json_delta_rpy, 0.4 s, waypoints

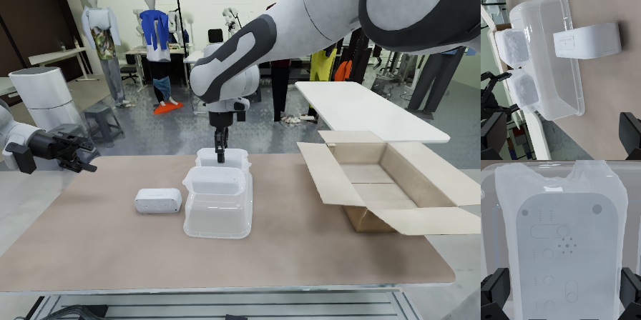R 537 -2 149, -12 1 -99, -99 10 12, 80. L 492 397 170, -2 -91 -40, 21 39 -90, 85. Camera -102 -39 556, 83 -3 -56, -4 -100 -1

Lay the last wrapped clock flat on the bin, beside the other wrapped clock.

{"right": {"position": {"x": -2.1, "y": -0.5, "z": 1.1}, "rotation": {"roll": 0.1, "pitch": 0.1, "yaw": 0.0}, "grip": 1.00}, "left": {"position": {"x": 0.1, "y": -0.1, "z": 0.0}, "rotation": {"roll": 0.1, "pitch": -0.2, "yaw": -0.1}}}
